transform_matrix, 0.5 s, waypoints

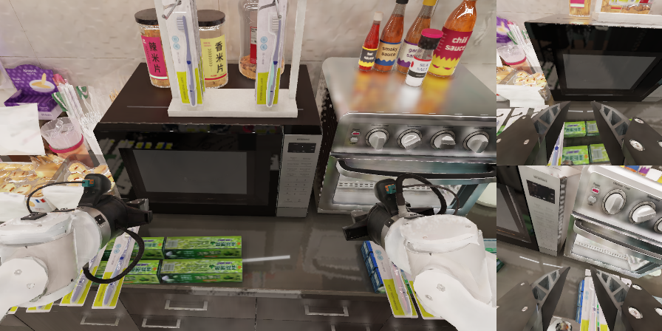R 485 -257 225, 81 -1 -59, 17 -95 25, 33. L 482 221 216, 84 -2 -54, 0 -100 4, 33. Camera 82 -42 696, 74 5 -68, 6 -100 0
right matrix: 0.559 0.173 0.811 0.485 0.304 -0.953 -0.006 -0.257 0.772 0.249 -0.585 0.225; gripper: 0.033
left matrix: 0.545 0.002 0.838 0.482 0.036 -0.999 -0.021 0.221 0.838 0.042 -0.545 0.216; gripper: 0.033

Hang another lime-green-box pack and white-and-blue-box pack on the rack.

right matrix: 0.898 0.055 0.436 0.441 0.042 -0.998 0.038 -0.352 0.437 -0.016 -0.899 0.106; gripper: 0.034
left matrix: 0.890 0.082 0.448 0.418 0.071 -0.997 0.040 0.277 0.449 -0.004 -0.893 0.096; gripper: 0.034
